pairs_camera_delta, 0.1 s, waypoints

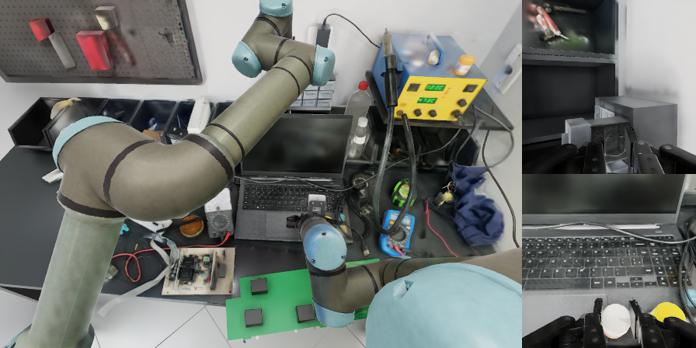R 142 134 794, 8 -2 100, 100 5 -8, 30. L 58 -305 886, 8 24 97, 8 -97 24, 23. Camera 760, -3 -63 -78

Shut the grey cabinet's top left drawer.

R: position x=+0 y=+0 z=-1 rotation rx=-0.3 ry=-0.3 rz=-0.4 grip=+13 | L: position x=+0 y=+0 z=+0 rotation rx=-0.6 ry=-0.2 rz=-0.1 grip=+13
